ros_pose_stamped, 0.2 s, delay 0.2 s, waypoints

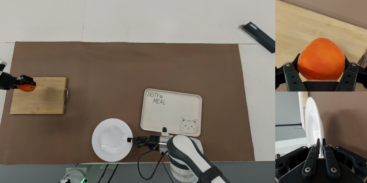R 306 29 96, 2 91 -40, 0 -40 -92, 9. L 602 598 119, 0 0 -100, 30 -95 0, 71. Camera 473 0 757, 15 -2 -99, 0 -100 2
right_pose: {position: {x: 0.3063, y: 0.0285, z: 0.0957}, orientation: {x: -0.838, y: 0.005, z: -0.006, w: 0.546}}
right_gripper: {position: 0.0088}
left_pose: {position: {x: 0.6018, y: 0.5980, z: 0.1189}, orientation: {x: 0.989, y: 0.151, z: 0.000, w: 0.001}}
left_gripper: {position: 0.0707}

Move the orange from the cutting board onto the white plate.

right_pose: {position: {x: 0.3088, y: 0.0303, z: 0.0916}, orientation: {x: -0.839, y: 0.007, z: -0.004, w: 0.544}}
right_gripper: {position: 0.0000}
left_pose: {position: {x: 0.6023, y: 0.5966, z: 0.1164}, orientation: {x: 0.989, y: 0.146, z: 0.000, w: 0.003}}
left_gripper: {position: 0.0303}
